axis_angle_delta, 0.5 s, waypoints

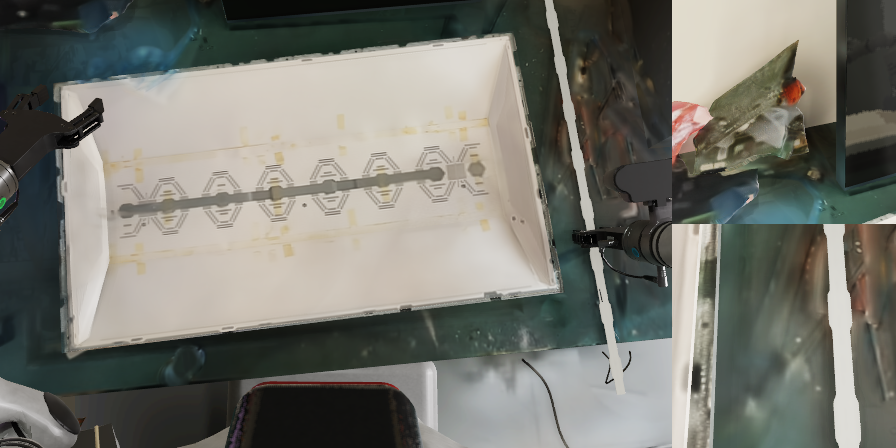R 298 -410 15, 21 2 -98, 11 -99 1, 35. L 426 324 234, 79 -22 -58, -25 -97 3, 66. Camera 158 -3 897, 17 0 -98, 0 -100 0

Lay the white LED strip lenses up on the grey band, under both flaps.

right position: 0.0 0.1 -0.4; rotation: 0.58 0.28 -0.77 0.5; gripper: 1.1
